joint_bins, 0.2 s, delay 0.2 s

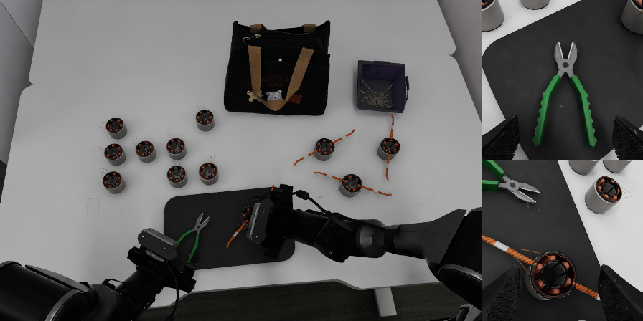R joints 46 107 -41 1 -18 -31, 270 16 72, 45 57 -69, 89 -31 33, 62. L joints -28 93 -1 5 -44 1, 210 184 41, 58 -38 -72, -54 -84 0, 72. Camera -3 56 897, 44 -2 -90, -7 -100 -1

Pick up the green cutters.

128 130 111 115 160 119 160 128 128 128 128 128 128 183
